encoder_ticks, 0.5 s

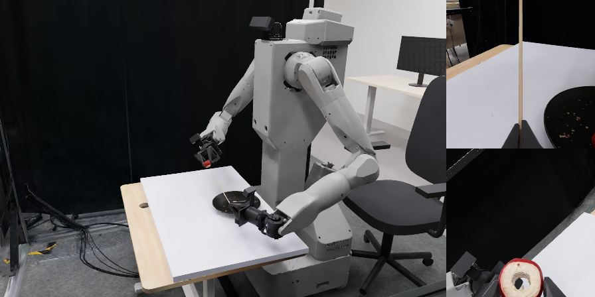R joints -28 -27 64 105 -73 -10 2, 468 212 227, 33 94 -5, 75 -30 -59, 29. L joints -20 35 11 -88 37 -16 75, 419 350 98, 42 -91 0, -91 -42 0, 1. Camera 872 1497 780, -32 -88 -34, -94 34 0
1731,1742,2772,3243,1221,1934,2073,29,1816,2441,2168,1050,2472,1862,2904,1

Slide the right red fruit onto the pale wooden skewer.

1732,1778,2796,3199,1246,1955,2076,29,1815,2442,2169,1050,2472,1861,2902,0
